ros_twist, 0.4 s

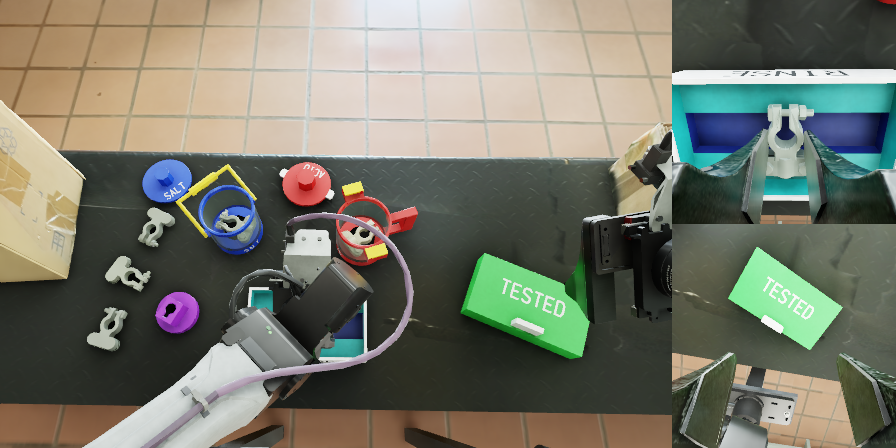R 232 -270 235, 51 10 -85, 19 -98 0, 84. L 217 76 44, 50 0 -87, -1 -100 -1, 29. Camera 102 30 702, 38 1 -93, 1 -100 0

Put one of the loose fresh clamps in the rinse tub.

right_twist: {linear: {x: 0.000, y: 0.000, z: 0.000}, angular: {x: 0.00, y: 0.00, z: 0.00}}
right_gripper: {position: 0.084}
left_twist: {linear: {x: 0.000, y: -0.002, z: 0.001}, angular: {x: 0.00, y: 0.00, z: 0.00}}
left_gripper: {position: 0.000}
